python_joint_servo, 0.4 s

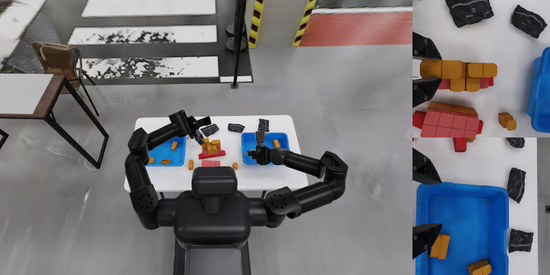R joints -84 -71 111 -121 -117 15 -50, 446 -266 181, 50 0 -86, 0 -100 0, 59. L joints -80 27 -91 -77 37 48 -44, 543 53 175, 7 -34 -94, -98 -18 0, 25. Camera -197 2 1437, 52 2 -86, 0 -100 -2
right.servo_j([-1.472, -1.231, 1.930, -2.105, -2.042, 0.260, -0.869])
right.gripper.move(0.059)
left.servo_j([-1.395, 0.464, -1.589, -1.350, 0.654, 0.844, -0.768])
left.gripper.move(0.025)

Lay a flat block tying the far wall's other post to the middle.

right.gripper.move(0.060)
left.servo_j([-1.389, 0.441, -1.600, -1.323, 0.643, 0.832, -0.769])
left.gripper.move(0.000)
